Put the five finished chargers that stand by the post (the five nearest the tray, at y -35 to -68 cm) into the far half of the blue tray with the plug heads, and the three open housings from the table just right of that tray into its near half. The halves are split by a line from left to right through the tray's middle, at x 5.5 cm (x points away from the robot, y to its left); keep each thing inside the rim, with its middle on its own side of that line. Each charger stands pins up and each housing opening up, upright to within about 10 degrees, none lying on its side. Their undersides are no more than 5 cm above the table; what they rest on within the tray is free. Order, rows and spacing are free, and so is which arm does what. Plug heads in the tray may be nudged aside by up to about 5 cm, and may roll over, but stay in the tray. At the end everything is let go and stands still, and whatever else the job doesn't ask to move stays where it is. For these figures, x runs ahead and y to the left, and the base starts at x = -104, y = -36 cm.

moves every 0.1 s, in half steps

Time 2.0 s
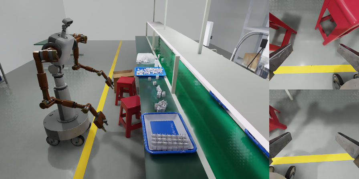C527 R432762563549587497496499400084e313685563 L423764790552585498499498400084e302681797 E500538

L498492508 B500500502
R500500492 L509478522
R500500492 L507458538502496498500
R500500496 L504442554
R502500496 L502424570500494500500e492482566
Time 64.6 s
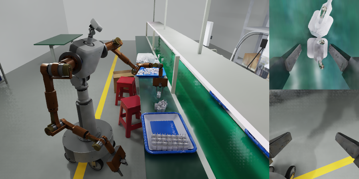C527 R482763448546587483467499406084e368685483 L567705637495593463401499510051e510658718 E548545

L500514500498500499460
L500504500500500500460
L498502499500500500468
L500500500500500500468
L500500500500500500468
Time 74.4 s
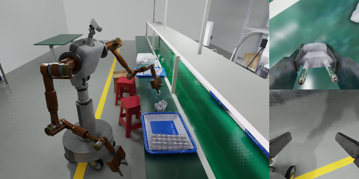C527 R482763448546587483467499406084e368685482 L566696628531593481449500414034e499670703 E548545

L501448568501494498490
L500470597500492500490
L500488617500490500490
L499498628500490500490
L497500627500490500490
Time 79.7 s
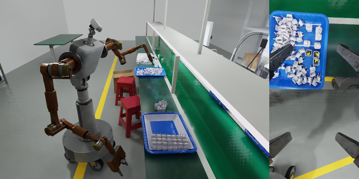C527 R482763448546587483467499406084e368685483 L562668777543590502504501400083e457642771 E548545

hold
hold
hold
hold
hold
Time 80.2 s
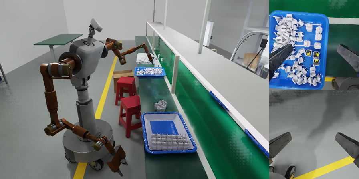C527 R482763448546587483467499406084e368685483 L562668777543590502504501400083e457642771 E548545

hold
hold
hold
hold
hold
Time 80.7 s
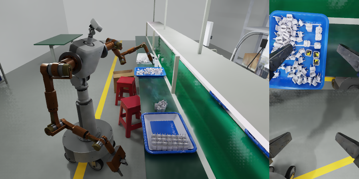C527 R482763448546587483467499406084e368685483 L562668777543590502504501400083e457642771 E548545

done
